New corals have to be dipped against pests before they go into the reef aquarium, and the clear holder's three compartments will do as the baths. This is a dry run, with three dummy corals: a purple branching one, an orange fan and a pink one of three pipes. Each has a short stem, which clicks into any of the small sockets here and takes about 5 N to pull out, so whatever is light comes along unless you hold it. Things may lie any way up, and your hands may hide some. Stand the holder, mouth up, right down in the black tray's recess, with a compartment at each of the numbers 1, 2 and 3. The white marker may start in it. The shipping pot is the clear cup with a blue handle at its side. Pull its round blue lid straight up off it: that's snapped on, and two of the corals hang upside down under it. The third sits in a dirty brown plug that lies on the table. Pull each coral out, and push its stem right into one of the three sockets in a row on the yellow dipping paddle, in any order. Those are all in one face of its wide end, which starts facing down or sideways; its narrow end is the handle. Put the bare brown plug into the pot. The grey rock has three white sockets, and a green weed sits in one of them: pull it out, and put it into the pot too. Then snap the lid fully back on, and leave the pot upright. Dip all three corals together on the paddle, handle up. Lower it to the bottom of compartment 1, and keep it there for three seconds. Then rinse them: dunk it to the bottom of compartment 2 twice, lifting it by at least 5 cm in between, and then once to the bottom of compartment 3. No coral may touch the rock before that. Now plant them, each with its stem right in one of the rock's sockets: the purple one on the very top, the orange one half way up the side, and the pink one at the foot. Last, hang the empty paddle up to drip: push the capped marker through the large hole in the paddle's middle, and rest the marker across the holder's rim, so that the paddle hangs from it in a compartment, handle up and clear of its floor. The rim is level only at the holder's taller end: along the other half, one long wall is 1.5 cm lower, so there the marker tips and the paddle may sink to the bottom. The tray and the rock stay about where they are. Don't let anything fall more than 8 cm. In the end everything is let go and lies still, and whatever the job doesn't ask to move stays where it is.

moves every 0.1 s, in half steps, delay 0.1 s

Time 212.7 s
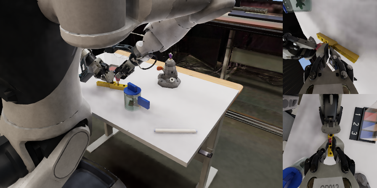C531 R471607462436574521531499595008e536514389 L466615464570568479435573520000e379507492

L482518503
L482518503
L482518503
L482518503
L482518503
L482518503
R526476495501502502493 L482518503
R553452490505506504493 L482518503
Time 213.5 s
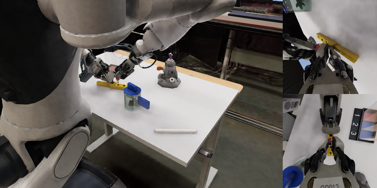C531 R471606462436574521531499595008e536514388 L466615464570568479435573520000e379507492

R572466492512510503493 L482518503
R571492491515510506493 L482518503
R564506488513510507493 L482518503
R566510487513510507493 L482518503
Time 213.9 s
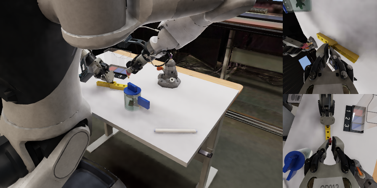C531 R485600460435569531536493593008e543512377 L466615464570568479435573520000e379507492

R571508488513512507493 L482518503
R570510489512512506493 L482518503
R570510489513512507493 L482518503
R573510489513510507493 L482518503
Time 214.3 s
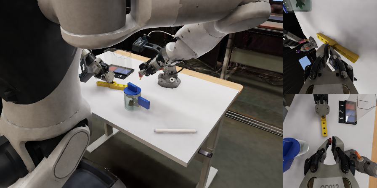C531 R497600458434563541542486590008e547515368 L466615464570568479435573520000e379507492

R573512489512512506493 L482518503
R571510491515512506493e505528464 L482518503
R574512491515512506493e503532468 L482518503
R574512494513512507493 L482518503
